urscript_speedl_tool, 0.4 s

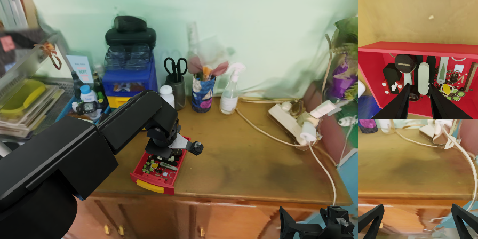R 306 536 191, 4 39 92, 100 0 -4, 99. L -46 511 360, -3 98 19, -34 17 -93, 28. Camera 550, 0 72 69, 100 1 0

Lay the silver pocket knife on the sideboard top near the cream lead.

speedl(in_tool([0.000, 0.000, 0.000, 0.00, 0.00, 0.00]), a=5) # right
rq_move(2) # right
speedl(in_tool([0.005, 0.016, 0.022, -0.02, 0.01, -0.01]), a=5) # left
rq_move(182) # left
